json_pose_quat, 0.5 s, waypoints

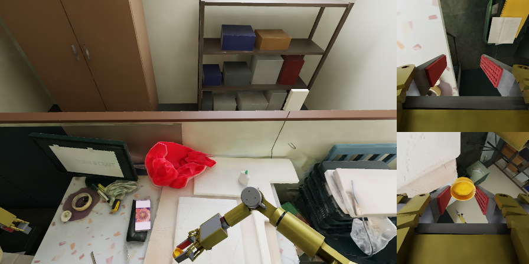R 234 61 159, -37 78 -51, -81 0 58, 45. L 316 759 95, -1 0 -100, 7 100 -1, 63. Base. Camera 67 4 983, 70 0 -72, 2 -100 2
{"right": {"position": [0.234, 0.061, 0.159], "rotation": [0.094, -0.513, 0.702, 0.485], "gripper": 0.045}, "left": {"position": [0.316, 0.759, 0.095], "rotation": [0.003, -0.033, -0.999, 0.002], "gripper": 0.063}, "base": [0.000, 0.000, 0.000]}

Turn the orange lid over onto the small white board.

{"right": {"position": [0.284, 0.021, 0.099], "rotation": [0.101, -0.772, 0.574, 0.255], "gripper": 0.040}}
